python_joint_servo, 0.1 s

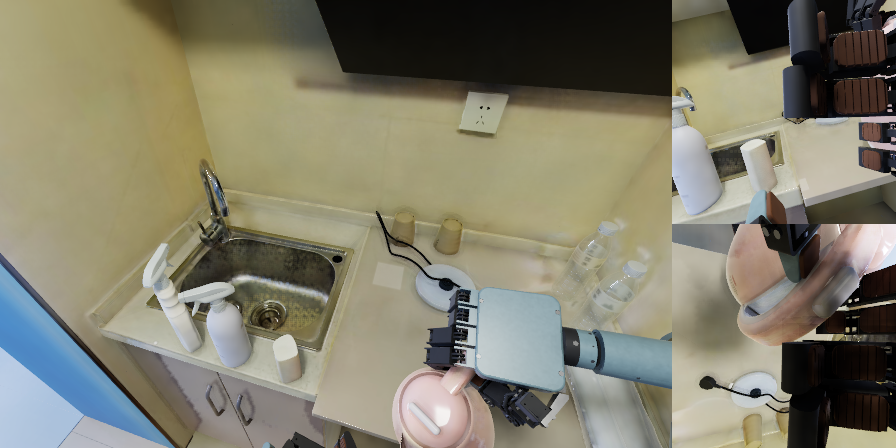R joints 113 -80 -76 -110 84 93 -70, 288 -184 226, 24 -16 -96, -66 -75 -3, 18, tips -76 -81 102, -73 -108 109, -49 -117 107, -14 -82 62, 6 -92 53. L joints -56 -83 -70 122 -67 -60 -10, 225 60 111, 97 15 -17, 17 -98 8, 93, tips -76 63 115, -96 168 113, -72 180 110, -12 82 60, 8 92 53. Torso joints 191. Base. Camera 57 1 686, 78 0 -63, 0 -100 0
right.servo_j([1.971, -1.398, -1.318, -1.924, 1.462, 1.617, -1.215])
right.gripper.move(0.018)
right.move_thumb(-0.076, -0.081, 0.102)
right.move_index(-0.073, -0.108, 0.109)
right.move_middle(-0.049, -0.117, 0.107)
right.move_ring(-0.014, -0.082, 0.062)
right.move_little(0.006, -0.092, 0.053)
left.servo_j([-0.982, -1.445, -1.229, 2.132, -1.168, -1.045, -0.170])
left.gripper.move(0.093)
left.move_thumb(-0.076, 0.063, 0.115)
left.move_index(-0.096, 0.168, 0.113)
left.move_middle(-0.072, 0.180, 0.110)
left.move_ring(-0.012, 0.082, 0.060)
left.move_little(0.008, 0.092, 0.053)
torso.move(0.191)
base.move(0.000, 0.000, 0.000)

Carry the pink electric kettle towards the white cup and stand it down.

right.servo_j([1.951, -1.387, -1.284, -1.857, 1.506, 1.613, -1.245])
right.gripper.move(0.000)
right.move_thumb(-0.076, -0.080, 0.102)
right.move_index(-0.072, -0.108, 0.109)
right.move_middle(-0.050, -0.117, 0.107)
right.move_ring(-0.014, -0.081, 0.062)
left.gripper.move(0.096)
left.move_thumb(-0.075, 0.063, 0.115)
left.move_index(-0.095, 0.168, 0.113)
left.move_middle(-0.071, 0.180, 0.110)
